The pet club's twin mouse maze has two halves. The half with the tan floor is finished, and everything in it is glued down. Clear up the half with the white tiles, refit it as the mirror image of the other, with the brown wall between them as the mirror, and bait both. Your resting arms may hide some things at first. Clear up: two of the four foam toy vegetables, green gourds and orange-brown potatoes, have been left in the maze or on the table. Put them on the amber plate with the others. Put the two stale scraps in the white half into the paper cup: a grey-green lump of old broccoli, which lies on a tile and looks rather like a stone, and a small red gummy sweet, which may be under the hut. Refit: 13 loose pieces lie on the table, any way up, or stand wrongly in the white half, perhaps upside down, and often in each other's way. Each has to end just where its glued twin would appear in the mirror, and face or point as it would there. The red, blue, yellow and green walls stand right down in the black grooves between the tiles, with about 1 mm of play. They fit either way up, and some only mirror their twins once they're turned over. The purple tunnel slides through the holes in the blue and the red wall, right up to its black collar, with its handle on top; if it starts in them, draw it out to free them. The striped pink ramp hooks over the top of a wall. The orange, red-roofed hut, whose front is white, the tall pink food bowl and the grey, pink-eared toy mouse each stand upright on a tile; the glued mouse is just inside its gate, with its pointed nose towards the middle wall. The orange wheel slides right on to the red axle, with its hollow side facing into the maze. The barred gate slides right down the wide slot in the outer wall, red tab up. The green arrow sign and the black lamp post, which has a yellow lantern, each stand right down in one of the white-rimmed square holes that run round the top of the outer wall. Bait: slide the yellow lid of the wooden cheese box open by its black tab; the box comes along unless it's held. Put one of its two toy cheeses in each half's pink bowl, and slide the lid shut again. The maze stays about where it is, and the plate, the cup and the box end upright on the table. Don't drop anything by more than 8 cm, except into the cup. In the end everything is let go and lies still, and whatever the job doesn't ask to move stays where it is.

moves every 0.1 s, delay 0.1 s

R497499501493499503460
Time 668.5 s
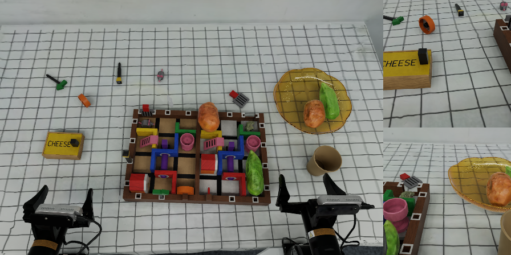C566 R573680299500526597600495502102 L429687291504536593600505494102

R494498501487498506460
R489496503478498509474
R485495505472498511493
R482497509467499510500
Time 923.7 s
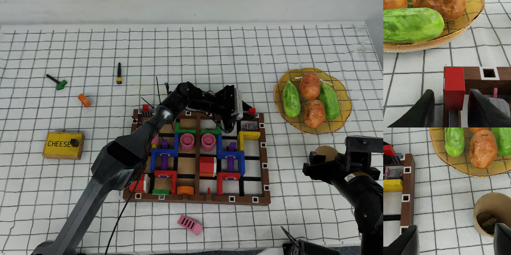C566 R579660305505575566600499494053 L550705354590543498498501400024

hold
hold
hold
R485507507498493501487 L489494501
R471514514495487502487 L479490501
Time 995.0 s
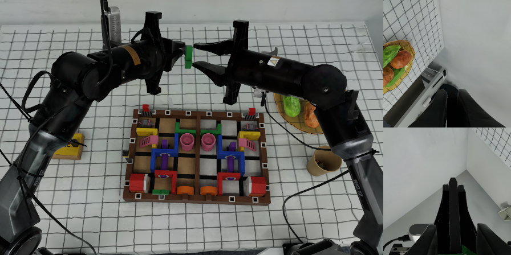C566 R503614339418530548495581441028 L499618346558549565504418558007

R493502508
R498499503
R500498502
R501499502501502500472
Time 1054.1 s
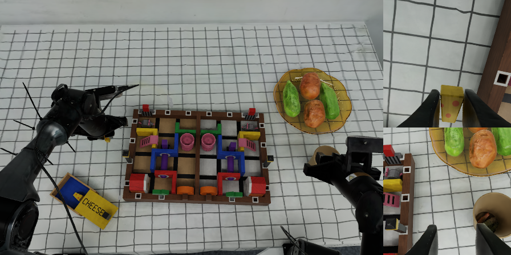C566 R579660304505575566600499494027 L452692331504599513599495509016

L573489517506539502490
L575489512506538502490
L576490505506537501490
L576491500507537501490
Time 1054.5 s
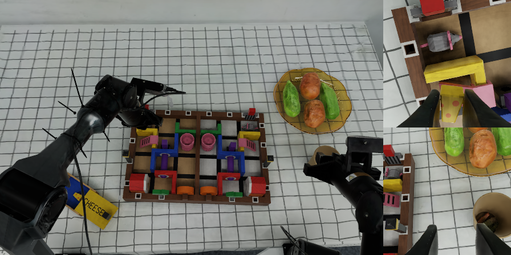C566 R579660304505575566600499494027 L475692337509598515594497467016

L576492494507536501490
L576492489507536501490
L574492483507534500490
L572493479507534500490
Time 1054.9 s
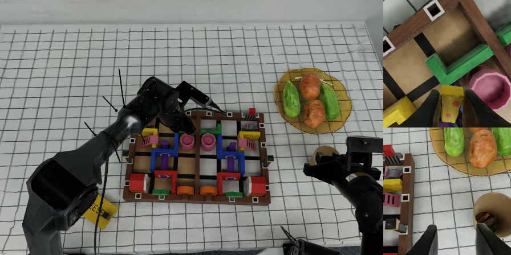C566 R579660304505575566600499494027 L503692335516597516571500429016

L558493480506527500490
L546493482505522500490
L526491488504513500490
L512490494503506500490
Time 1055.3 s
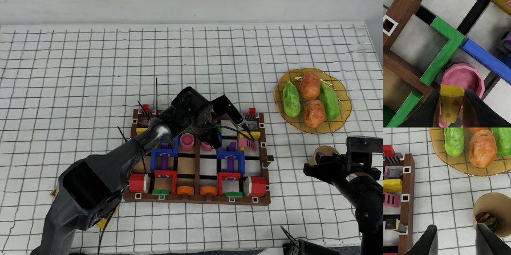C566 R579660305505575566600499494027 L517693331519597516553503415016

L504490498
L501490499
L501490499
L502490499
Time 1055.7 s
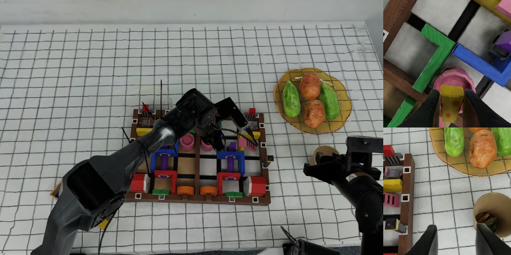C566 R579660305505575566600499494027 L517693331518597516552504415016

L502491499
L502492499
L501494499
L500495499
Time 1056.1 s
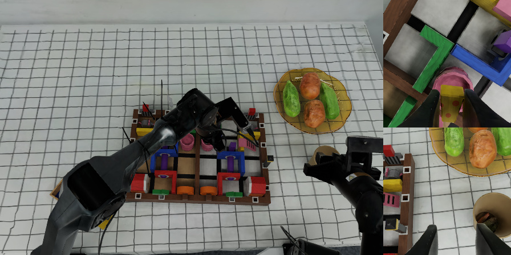C566 R579660305505575566600499494027 L517692330519597517551505414016

L500496500
L500498500
hold
hold
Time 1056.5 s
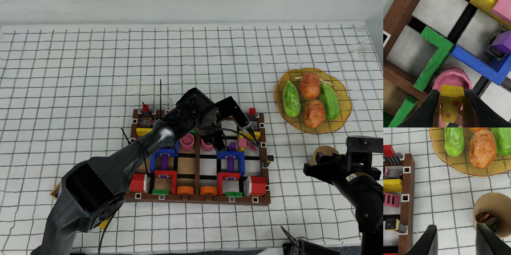C566 R579660305505575566600499494027 L517691330519597517552505415016

hold
L500506500
L499511500
L500515500
L501517501
L502517501
L502518501
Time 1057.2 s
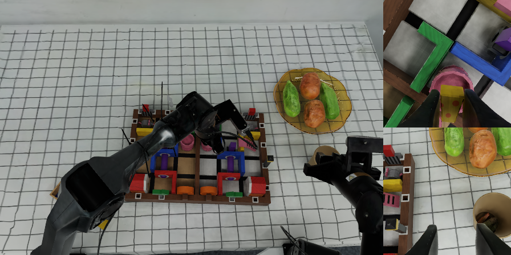C566 R579660305505575566600499494027 L517696330519597517552505415016

L502514501
L501510501
L501507501500500500514
L501507501499500500513
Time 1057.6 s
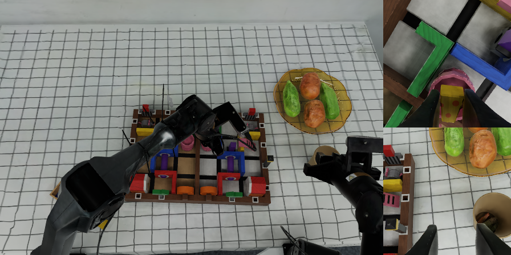C566 R579660305505575566600499494027 L517697330519597518552505415023

L501506501499500500511
L501506501
L501506501
L501504501
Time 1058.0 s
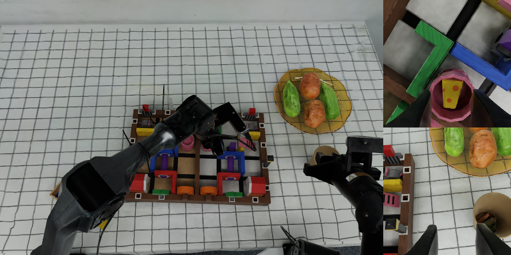C566 R579660305505575566600499494027 L517698330519597517552505415028

L500502501
hold
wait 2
L499486498
L496472498
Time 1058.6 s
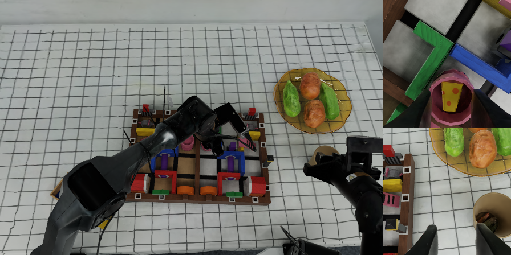C566 R579660305505575566600499494027 L517698330519597517552505415028

L473465503498488499500
L450462509496477498500
L430467511495466498500
L421474509494461498500
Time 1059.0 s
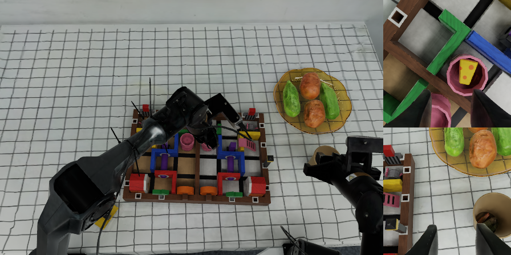C566 R579660305505575566600499494027 L506688333518597518566502425028

L419480501493459498500
L419482496493459498500
L421485489494459498500
L422487484494460497500
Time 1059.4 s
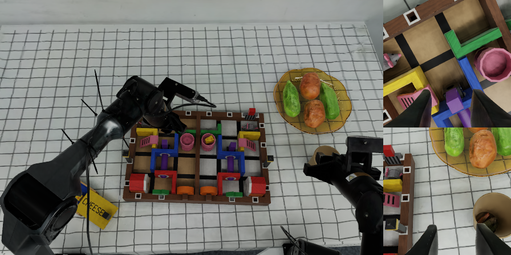C566 R579660305505575566600499494027 L478682331511598519594495467028

L425490477495460497500
L428492473495459497500
L433496468495459497500
L436498465495459497500
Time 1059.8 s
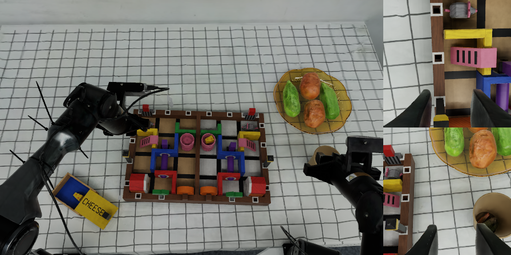C566 R579660305505575566600499494027 L458679324507598518599492506028

L439502460495459497500
L443504456495459497500
L448509453495459497500
L452513451495459497500
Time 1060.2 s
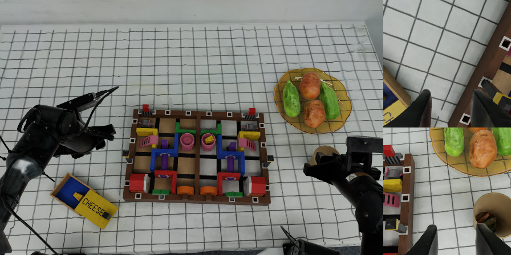C566 R579660305505575566600499494027 L438681309502599516583489554028

L458521449495460497500
L462528449495460498500
L474545461493469499500
L483560475492477500500
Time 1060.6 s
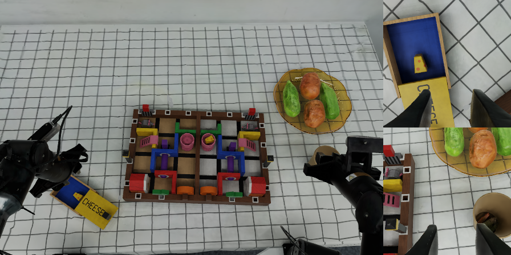C566 R579660305505575566600499494027 L428689295499600510557492581028

L491557486492488500500
L495550491493494500500
L498529495496497500500
L499515497
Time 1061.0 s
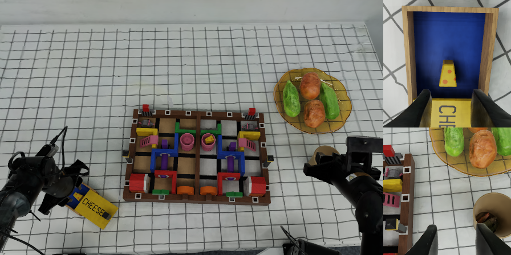C566 R579660305505575566600499494027 L426706291499600503550498587028

L499505498
L499503497
L499503496
L499503496
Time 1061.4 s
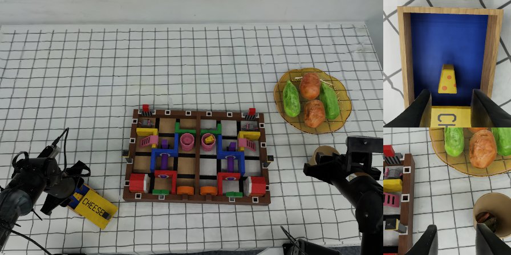C566 R579660305505575566600499494027 L426706292499600503549498587028

L499502496
L500501497
hold
hold
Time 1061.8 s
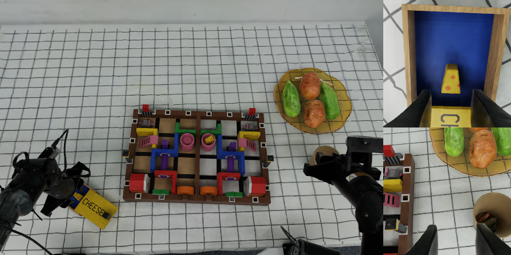C566 R579660305505575566600499494027 L426707291499600502548499588028

hold
L499508501499503500500
L499517503499505500500
L499522504500504500500
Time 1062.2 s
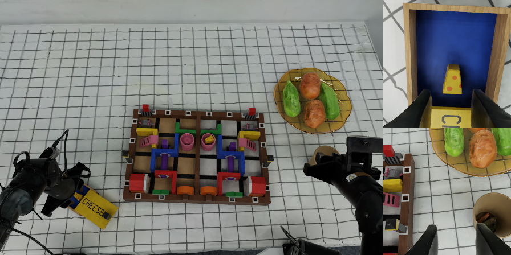C566 R579660305505575566600499494027 L426710291499600500550501587028

L499523504501503500500
L500515504
L500508504
L500502503
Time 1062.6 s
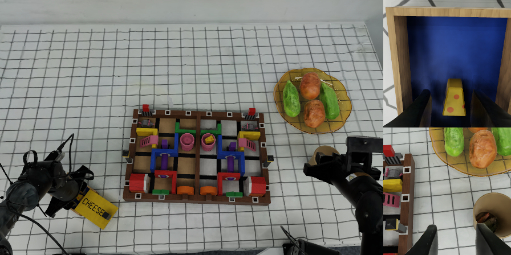C566 R579660305505575566600499494027 L426715291499600500551500586028

L500500502
L500500502501501500472
L500500502501501500472
L500500501501501500486
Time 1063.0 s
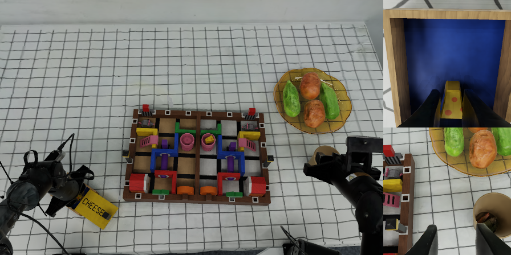C566 R579660305505575566600499494027 L426715292499600501551500586015

L500500501501501500486
L500500500500500500486
hold
hold
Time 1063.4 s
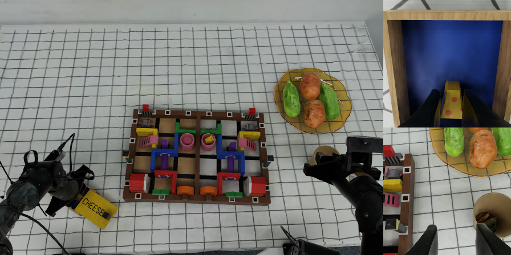C566 R579660305505575566600499494027 L426715292499600501552500586015

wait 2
L500487503502500500490
L500473505503500500490
L500450509508500500490
L500434510512500500490
L503424509514504501490
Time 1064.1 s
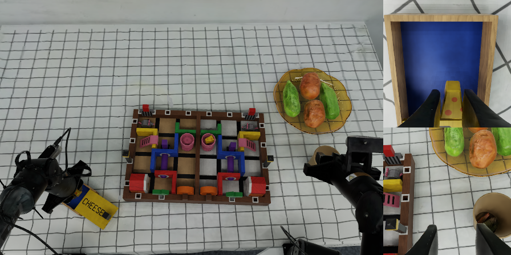C566 R579660305505575566600499494027 L426703295499600509552492585015

L506421508513508501490
L517432518510519502490
L528443529508529504490
L540461539505536505490
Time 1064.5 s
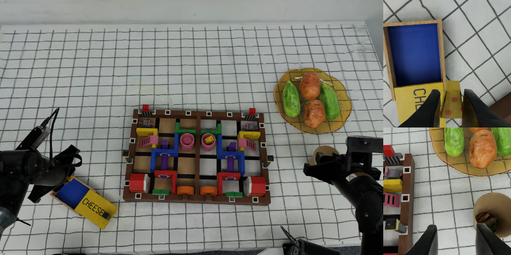C566 R579660305505575566600499494027 L432679303502597524568481571015

L547475544503539506490
L554488543501540507490
L559494542502540507490
L564499537502539506490
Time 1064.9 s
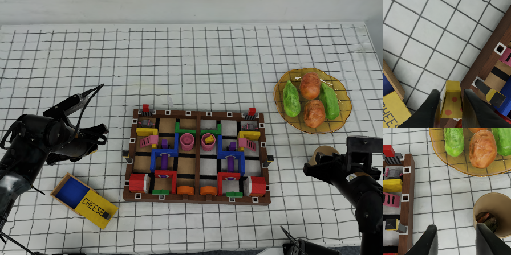C566 R579660305505575566600499494027 L447675316507597523590484541015

L567501534503539506490
L571505529504538506490
L574507524504537505490
L575510517504536504490
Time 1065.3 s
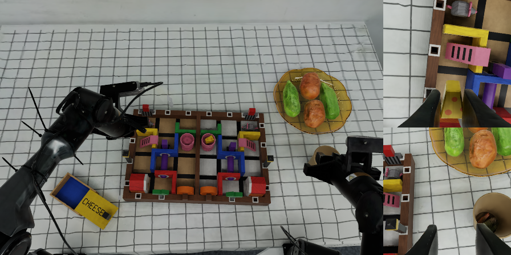C566 R579660305505575566600499494027 L473679327512597520599489495015

L575512513505535504490
L574515506505534504490
L573518501506532503490
L552522499505523502490
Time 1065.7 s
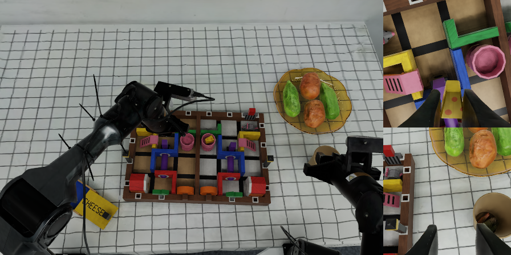C566 R579660305505575566600499494027 L496687329516597517591492459015

L532525500504515501490
L514515502503507500490
L506506503502503500490
L502499502
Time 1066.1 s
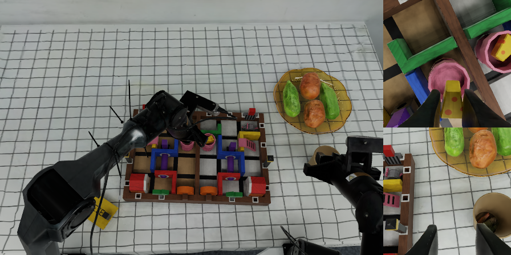C566 R579660305505575566600499494027 L501692329517597517588493452015

L501497501
L501496501
L502496501
L502497501
L502497501
L501497501
L501497501
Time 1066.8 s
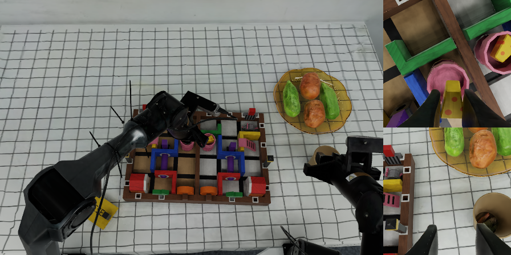C566 R579660305505575566600499494027 L501692329517597517587494451015

L500498501
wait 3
L500505500
L501510501501501501490
L501515501
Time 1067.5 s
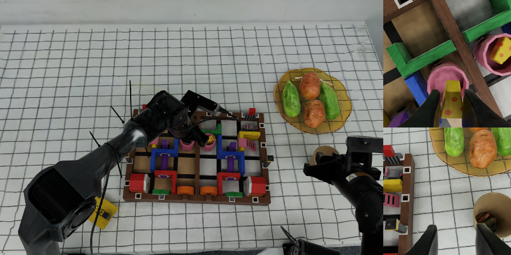C566 R579660305505575566600499494027 L501692330517597518587494451015

L500519500
L500521500
L500522499
L500516499
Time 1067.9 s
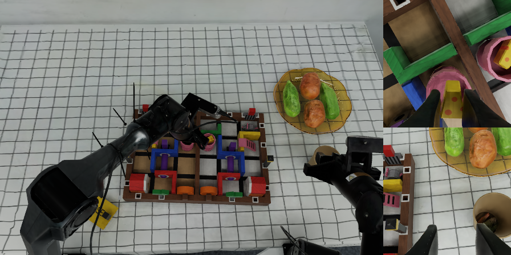C566 R579660305505575566600499494027 L502696330517597519587495450015

L499511499
L499507499499500500514
L499506499499500500513
L499506499499499500511
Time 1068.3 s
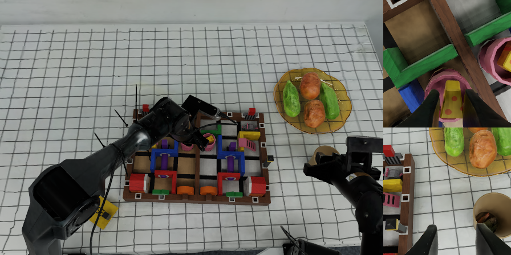C566 R579660305505575566600499494027 L502698330517597519586495450027

L498505499
L498505499
L499503499
hold
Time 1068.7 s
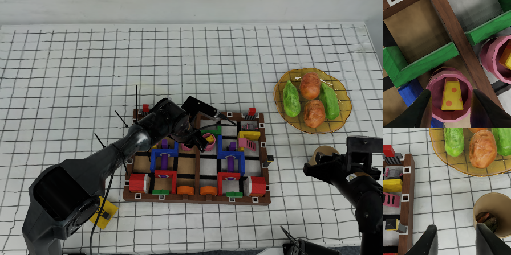C566 R579660305505575566600499494027 L501699330516597519586495450028

hold
hold
hold
R488497513498495501500 L498487499
R477495526496489502500 L497474498
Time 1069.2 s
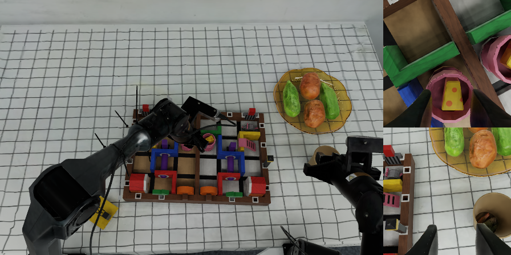C566 R577661306501576565600500498027 L501699329516597518587495450028

R460494540495484502500 L476468502498492500500
R450493548495481500500 L456465507497484499500
R438496547495481500500 L436470509496476498540
R432499542496482499500 L427478506495472497540
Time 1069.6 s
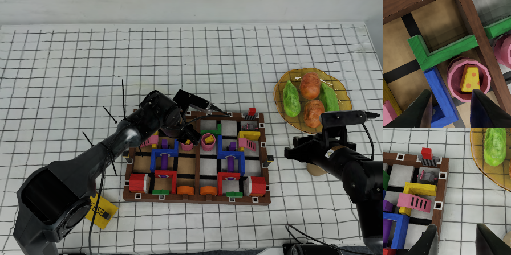C566 R562660318488580559598502517027 L491690332514597519592494462041

R427504533497483499500 L424484498494470497540
R425507527498483498500 L425485493493469496528
R423508518499484498500 L426486486493469496516
R422509512499484498500 L427488481493468495505
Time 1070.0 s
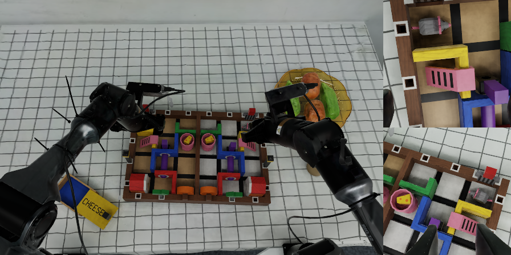C566 R533664326477584549592502539027 L463686330510598517599489501089

R421511504499485499500 L429490474494467495500
R422512498500485499500 L431492468494466495500
R423514490500486499500 L436494462494465494500
R423515485501486499500 L440496457494464494500
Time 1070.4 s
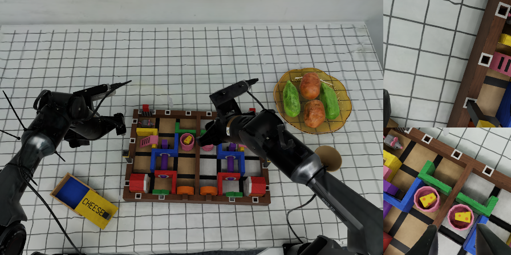C566 R507670323470585542584502555027 L440684320509598515590485540089

R425516479501487499500 L448500452493463494500
R427517474501487499500 L453503450493463493500
R430518468501487499500 L462513449491464492500
R432518463501486499500 L468521448490465492500
